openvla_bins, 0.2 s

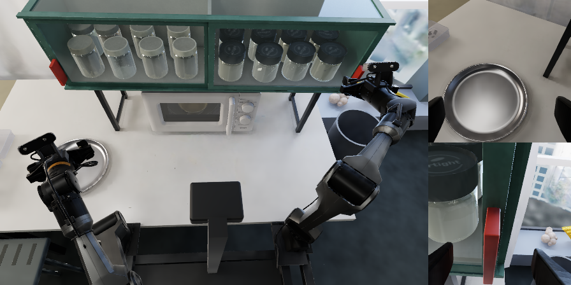R 460 -199 805, -2 -57 82, 100 0 2, 72. L -430 31 714, -47 -30 83, 83 -46 30, 99. Camera 918, 2 -54 -84

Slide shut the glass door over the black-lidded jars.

128 128 128 128 128 127 255 128 128 128 128 128 128 255
